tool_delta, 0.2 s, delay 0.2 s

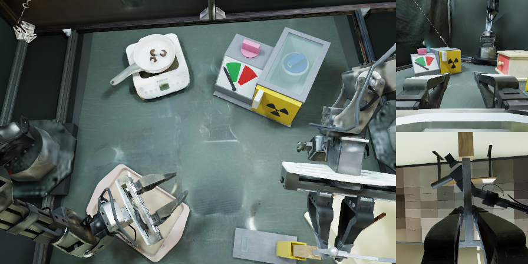R 146 424 -7, -13 50 -86, 99 1 -15, 10. L -84 617 119, 86 -9 51, 51 2 -86, 39. Camera 732, -6 93 36, 100 7 0

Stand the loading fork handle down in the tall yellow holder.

R509496506499502502490 L500500500500500500501
